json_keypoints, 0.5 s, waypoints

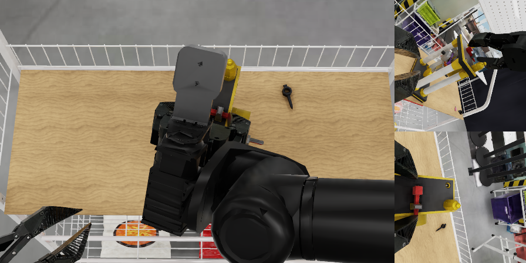R 558 20 248, 63 -13 -77, -22 -98 -1, 57. L 423 194 186, 62 -76 -20, -75 -50 -43, 20. Camera 238 30 1025, 35 0 -94, 1 -100 0
{"right": {"points": [483.2, 36.3, 340.8, 566.5, 57.8, 248.7, 549.9, -17.3, 248.2]}, "left": {"points": [347.8, 284.6, 210.0, 407.5, 183.6, 177.7, 437.7, 203.9, 195.1]}}

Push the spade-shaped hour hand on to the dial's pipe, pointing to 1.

{"right": {"points": [483.1, 35.4, 340.2, 560.4, 28.4, 248.1, 556.1, 8.8, 248.2]}, "left": {"points": [347.8, 284.8, 209.8, 407.2, 183.7, 177.4, 437.7, 204.2, 195.0]}}
